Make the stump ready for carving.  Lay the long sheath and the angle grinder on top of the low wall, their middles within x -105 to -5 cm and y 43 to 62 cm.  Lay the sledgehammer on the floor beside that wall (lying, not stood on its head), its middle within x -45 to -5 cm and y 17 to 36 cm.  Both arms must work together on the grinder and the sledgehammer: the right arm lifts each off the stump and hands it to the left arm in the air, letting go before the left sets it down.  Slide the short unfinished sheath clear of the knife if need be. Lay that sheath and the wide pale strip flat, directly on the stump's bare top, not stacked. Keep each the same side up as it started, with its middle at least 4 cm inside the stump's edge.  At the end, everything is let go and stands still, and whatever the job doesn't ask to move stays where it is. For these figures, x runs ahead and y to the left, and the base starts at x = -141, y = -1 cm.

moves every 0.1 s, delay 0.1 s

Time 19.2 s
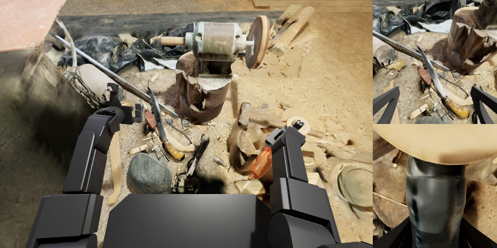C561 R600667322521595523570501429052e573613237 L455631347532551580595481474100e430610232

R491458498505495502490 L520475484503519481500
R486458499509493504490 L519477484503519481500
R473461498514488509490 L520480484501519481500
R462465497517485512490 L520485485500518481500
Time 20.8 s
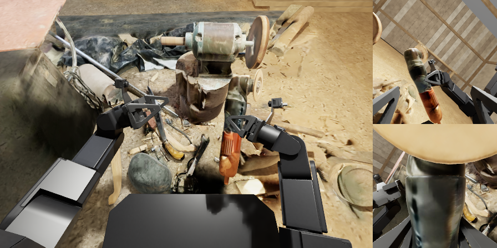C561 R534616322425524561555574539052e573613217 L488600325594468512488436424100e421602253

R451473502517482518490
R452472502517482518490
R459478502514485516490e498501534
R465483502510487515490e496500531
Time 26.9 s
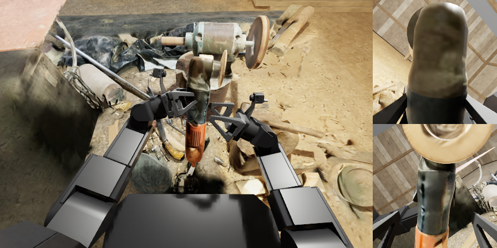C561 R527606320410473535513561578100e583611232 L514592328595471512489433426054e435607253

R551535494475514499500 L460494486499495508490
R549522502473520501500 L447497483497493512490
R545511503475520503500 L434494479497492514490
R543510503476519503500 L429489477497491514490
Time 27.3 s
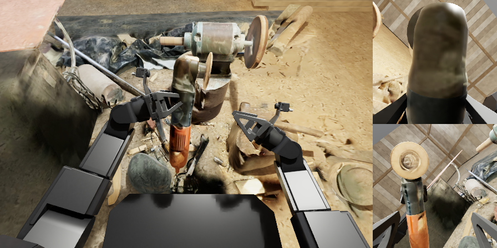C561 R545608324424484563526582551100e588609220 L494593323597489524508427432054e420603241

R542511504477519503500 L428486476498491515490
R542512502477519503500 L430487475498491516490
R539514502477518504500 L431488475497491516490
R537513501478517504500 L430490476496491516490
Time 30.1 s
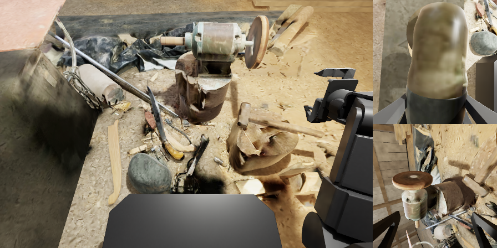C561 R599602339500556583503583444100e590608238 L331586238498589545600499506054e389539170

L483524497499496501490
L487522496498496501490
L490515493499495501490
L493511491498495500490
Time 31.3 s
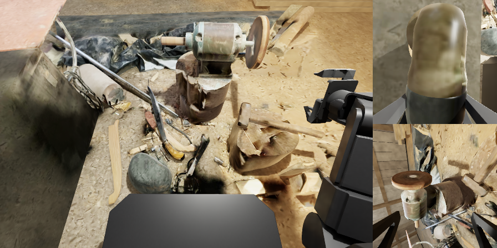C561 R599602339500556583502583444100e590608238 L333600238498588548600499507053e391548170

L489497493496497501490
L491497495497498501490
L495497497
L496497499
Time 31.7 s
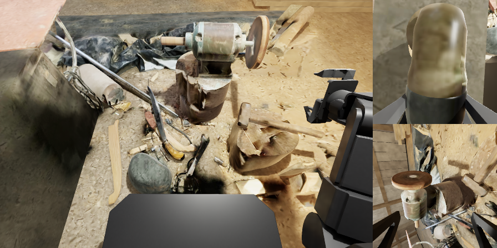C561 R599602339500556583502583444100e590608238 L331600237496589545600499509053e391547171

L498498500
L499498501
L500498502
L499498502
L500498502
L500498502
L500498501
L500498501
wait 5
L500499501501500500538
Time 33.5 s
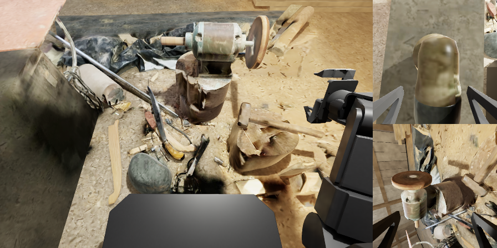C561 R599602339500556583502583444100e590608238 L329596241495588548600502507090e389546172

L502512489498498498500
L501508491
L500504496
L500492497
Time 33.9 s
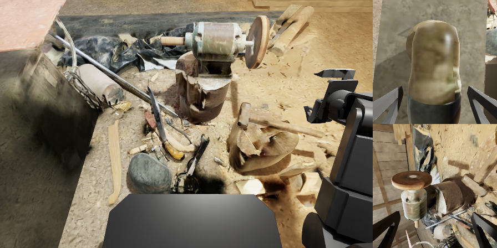C561 R599602339500556583502583444100e590608238 L330597239496589546600501509090e390545171

L500481497
L501462500
L503447506
L522461523500502502500
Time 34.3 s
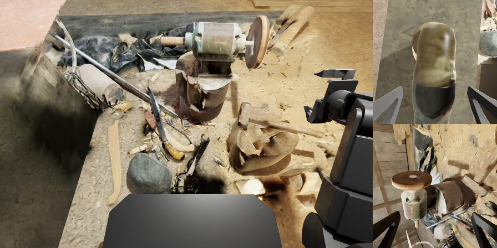C561 R599602339500556583502583444100e590608238 L330587236496589545599498512090e391542169

L541479541501502502500
L560499553503505502500
L564512550503504501500
L564517549502504501500e504518502
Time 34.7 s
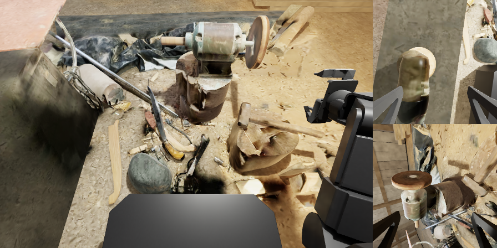C561 R599602339500556583502583444100e590608238 L348586253492589545598500518090e392543167

L563515551502504501500e498516508
L563518549502504501500
L562521550504504500500
L559527548503503499500
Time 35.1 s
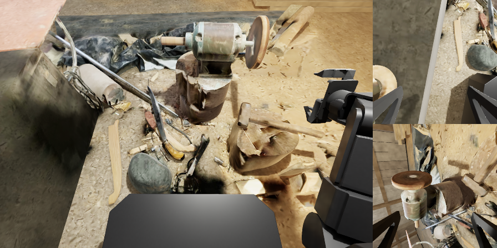C561 R599602339500556583502583444100e590608238 L368596270490588546598501520090e392552173

L555531547502503500500
L552537546503503499500
L547539546503503500500
L540545541502501499500
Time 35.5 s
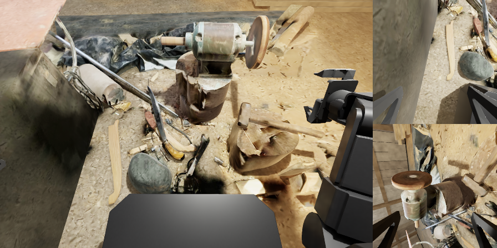C561 R599602339500556583502583444100e590608238 L383611285488587548597501522090e390564183

L535549539502501499500e508544538
L524556534501498499500e516546535
L522564530500496497500
L518566527499496499500
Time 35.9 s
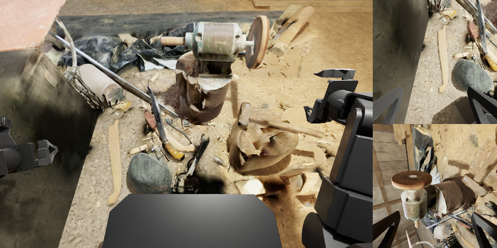C561 R599602339500556583502583444100e590608238 L395631300487585551597501522090e394580198

L516565528500496499500
L516565527500496498500
L514565525499496499500
L512557521498496500500
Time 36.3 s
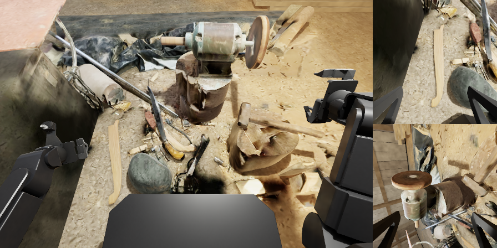C561 R599602339500556583502583444100e590608238 L402657313485583553596500528090e404595213

L511550518498497499500
L506536512
L502526507498498500500
L499513503
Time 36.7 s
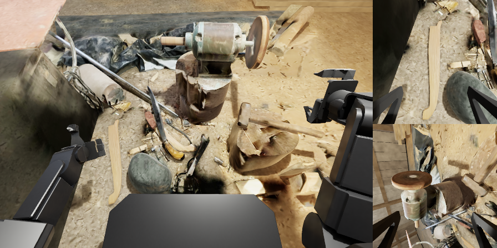C561 R599602339500556583502583444100e590608238 L405670318484584552595500530090e410600220

L501505502
hold
L499499502
L499499502
hold
L499499502
hold
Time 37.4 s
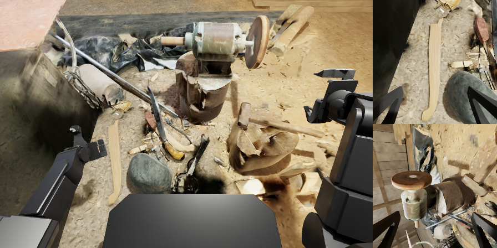C561 R599602339500556583502583444100e590608238 L405671318484584551595500530090e411601222

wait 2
R500507500e500507500 L500507500e500507500
R500514500e500514500 L500514500e500514500
R500520500e500521500 L500521500e500521500
R500526500e500526500 L500527500e500527500
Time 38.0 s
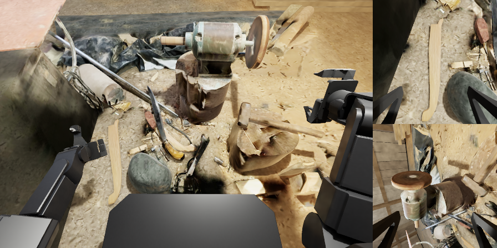C560 R596599338500556583503583444100e588605236 L403668316484584551595500531090e409598220

R500531500e500531500 L500531500e500531500
R500535500e500535500 L500535500e500535500
R500539499e500539500 L501538500e500539499
R501541499e502542502 L501540499e499542498
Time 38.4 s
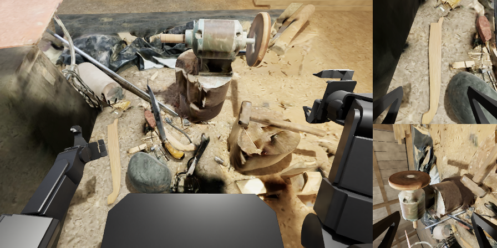C561 R599601331500556583502583444100e590606229 L406670310484584552596500529090e412599215

R501540499e504545504 L500539499e497545497
R502540499e506548506 L498538499e494547496
R501541499e507551507 L498538499e492550495
R501541499e508555510 L499539499e491553494
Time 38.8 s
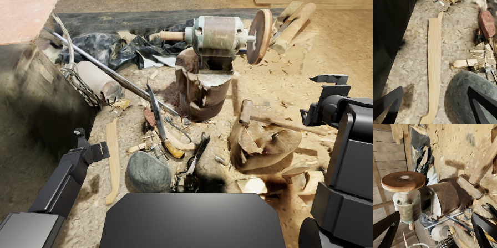C560 R595605338500556583503583444100e585606233 L402674316484584552595500530090e411599221

R500540499e510558512 L499539499e489556492
R500540499e511561514 L499538499e487559491
R501533499e513558515 L499531499e485554489
R501526498e514554517 L499525499e483550488
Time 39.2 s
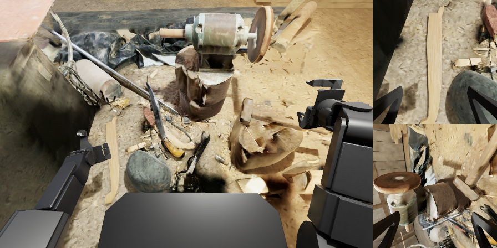C559 R600606339500556583502583444100e588604233 L407675317484584551596500529090e416597224

R501527500e515558518 L499527500e482554488
R502522501e515555518 L499525500e482551488
R501527500e515559518 L499528500e482555488
R502523501e515556518 L499525501e482552488
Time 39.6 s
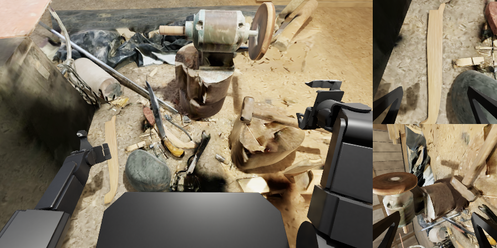C559 R596605342499557582503582443100e585603236 L403674317483584551595500531090e414597224

R501528500e515560518 L499529500e482556488
R501525500e515557518 L500525501e482553488
R501523500e515554518 L499523500e482550488
R501526500e515558518 L500526501e482554488
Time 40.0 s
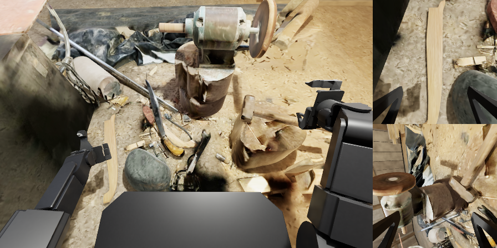C560 R597608335501557582502582443100e585606230 L404677315484585551596500529090e414600222

R501522501e515555518 L499523501e482551487
R501526500e515559518 L499528500e482555487
R501523501e515556518 L499525501e482552487
R501528500e515560518 L500529500e482556487
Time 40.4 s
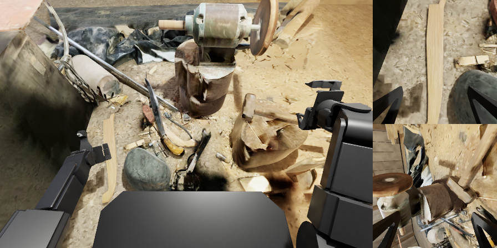C560 R596609336500557582502582443100e583607230 L403677315484584551595500530090e412600222

R501524501e515557518 L500525501e482553487
R501523500e515554518 L500522500e482550487
R501526500e515558518 L500526501e482554487
R501521501e515555518 L500523502e482551488
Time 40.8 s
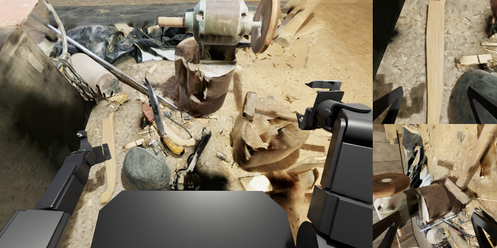C560 R595609334500557582502582443100e583607228 L402677313484584551595500530090e412600220

R501526501e515559518 L499528500e482555487
R501523501e515556518 L499525500e482552487
R501528500e515560518 L499529500e482556487
R501525500e515557518 L500526500e482553487
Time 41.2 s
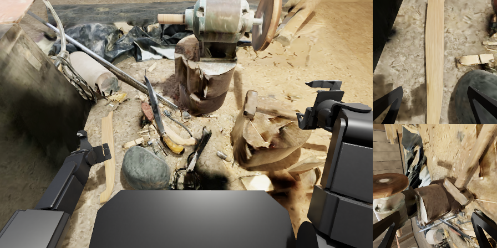C560 R598611337499556583503583444100e586609231 L405680315484584551595500530090e415603222

R501523500e515554518 L499523500e482550487
R501520500e515552518 L500520501e482548487
R501516501e515550518 L499519501e482546487
R502515502e515548517 L500518502e483545488
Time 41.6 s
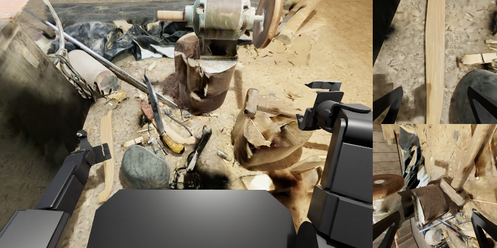C560 R597610335500559581501581442100e585607230 L405677315484584551595500530090e414600222

R501512502503500498500e515546516 L501519500e484543488
R501514501e514544515 L500519499e484541488
R502513502e514542515 L499519498e485539488
R502513502e514540515 L496519498e485538489
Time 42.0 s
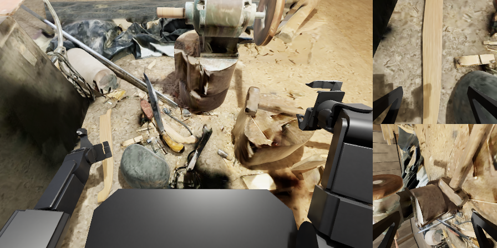C561 R595608330501558581500581442100e583606226 L404674312485584551595499530090e411599218

R503511503e514538515 L497519498e486536490
R503510504502499498500e513537515 L497519498e487534491
R502510504502499498500e512535514 L498519498e488533492
R503510504503500497500e512533512 L498519498e489532492
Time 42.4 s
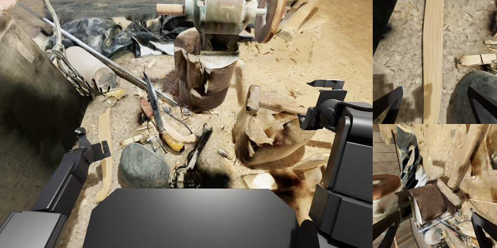C560 R597606335500559581500581441100e586606232 L406672316484584551595499531090e413599221

R502510503503499498500e511532510 L498519498e490530493
R501512502e510530510 L497519498e490529494
R502511503502500498500e509529510 L498519499e492527494
R503510503502500497500e509527509 L498519498e493526495
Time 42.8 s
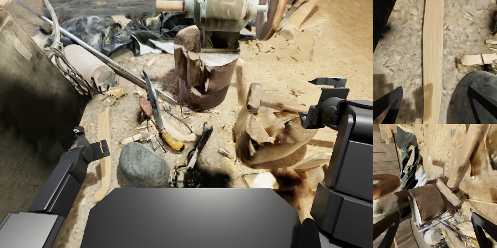C560 R596605334500559581500581441100e586607232 L405671316484584551595499531090e411599220

R502509504503499497500e508525508 L499519498e494525495
R503511503502499498500e506524506 L498520498e495523496
R503512503e506522505 L498519498e496522497
R503509504502500498500e505519504 L498518498e496519497
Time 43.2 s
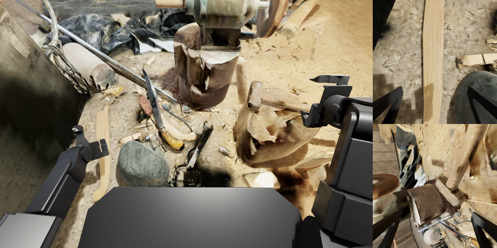C560 R595602335499559581500581441100e586604233 L404668316484584552595499530090e409597220

R503508503502500498500e505517503 L498515498e496516497
R502505502502500498500e504514503 L498512498e496513497
R501502502502500498500e504511503 L498509498e497511497
R501499503502500498500e504508503 L498507498e497508497
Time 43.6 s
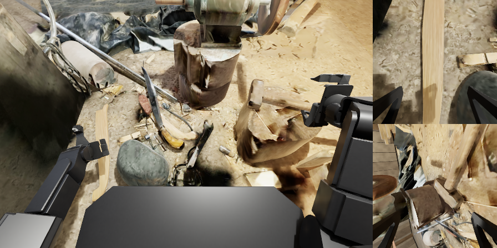C560 R598600334501558581500581442100e587603233 L405667317485584552596499529090e410596221

R500498501e504505503 L498504497
R500496502 L498502498
R501494502 L498501497
R501494502 L498501497
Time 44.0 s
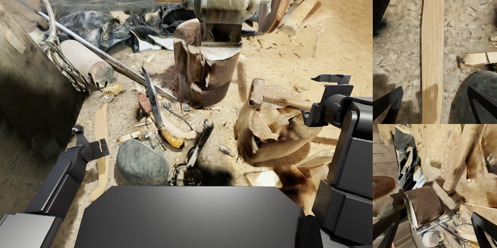C560 R594597336501559581500581441100e583600234 L402663318485584552595499530090e406593222

R501493502 L498500497
R501494502 L498500498
R501494502
R501494502
R501495501
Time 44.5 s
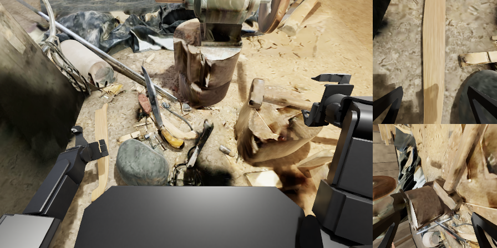C560 R594596336501558582501582442100e583600235 L401663318485584552595499530090e406592221

R500497501
hold
hold
hold
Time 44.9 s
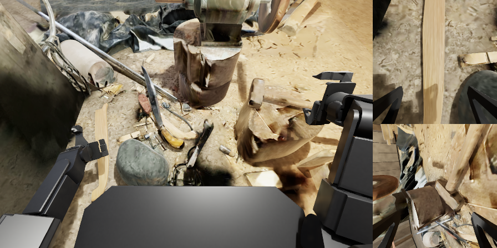C560 R594595336501557582502582443100e584600235 L401663318485584552596499530090e406592223

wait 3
L497510505
L495519511
L490533519
L490541525
L490541519498498500500
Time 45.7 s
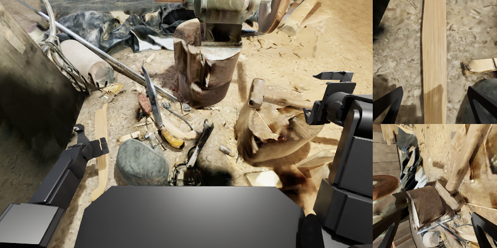C560 R594595336501557582502582443100e584600235 L396671328484582555596500528090e407592233

L497541510496498499500
L501535503496498499500
L501528501496498499500
L503520504
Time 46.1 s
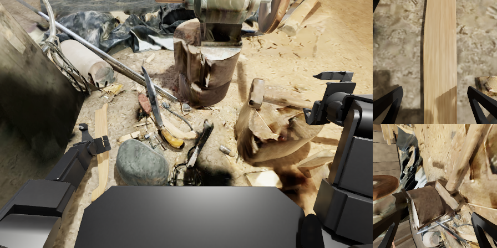C560 R594595336501557582502582443100e584600235 L394680330483583553595500530090e409592244

L503517505
L505513502498500499472
L507510499498500499472
L507508499499501500460
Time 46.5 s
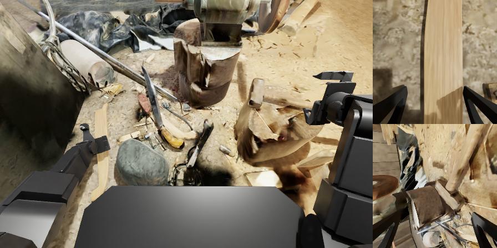C560 R594595336501557582502582443100e584600235 L393683331483583553595500531060e409591249

L507507500499501500460
L507507500499501499460
L507507500499500499460
L506507498499500499460
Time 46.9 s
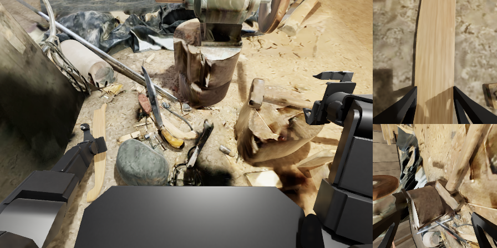C560 R594595336501557582502582443100e584600235 L393683332483583553595500530049e410591249

L507507498
L506506498
L505506497
L505505498
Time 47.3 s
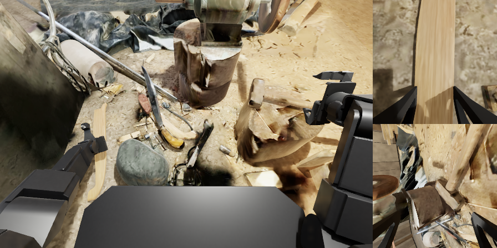C560 R594595336501557582502582443100e584600235 L394683333483583553595500531049e410591249

L505505497
L505505498
L505505498
L504505498
L504505497
L504505497
L504505497
L504505497
L504505497
L504494497
L504484497
L502464498
L496444506504501501490
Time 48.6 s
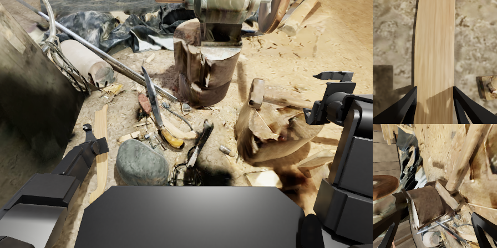C560 R594595336501557582502582443100e584600235 L398681327485587547595500531048e409592243

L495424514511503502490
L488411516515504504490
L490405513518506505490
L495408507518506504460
